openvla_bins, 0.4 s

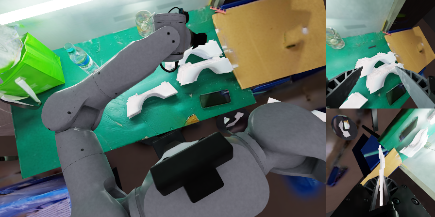R 580 49 606, -20 -62 76, -77 -38 -51, 7. L 97 -249 600, 32 -35 88, 95 11 -30, 78. Camera 796, 0 -17 -98

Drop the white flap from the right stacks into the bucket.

149 142 209 89 164 129 0 128 128 128 128 128 128 255
